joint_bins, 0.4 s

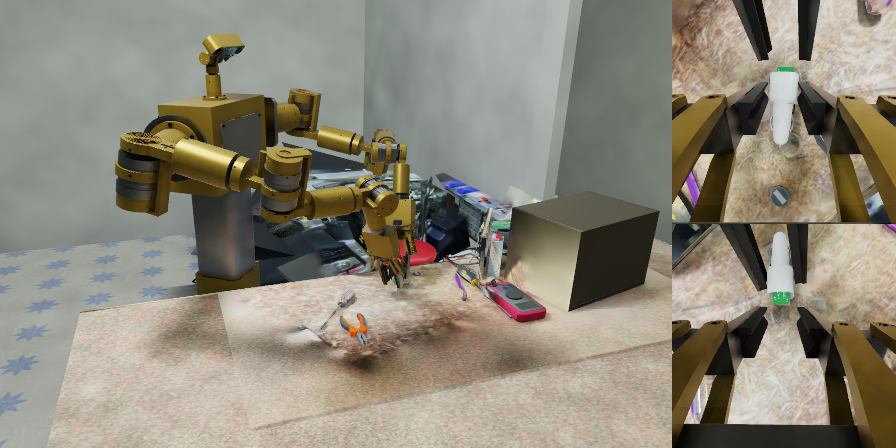R joints -13 79 10 -48 89 63 -30, 505 -6 52, 9 46 -88, 98 -20 -1, 32. L joints 10 74 -3 -72 -82 62 27, 511 45 52, 12 -44 -89, -98 11 -19, 31. Camera 836 -1417 755, -32 88 -34, 94 34 0

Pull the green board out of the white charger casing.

128 131 126 129 124 127 134 92 128 128 128 128 128 128 128 0
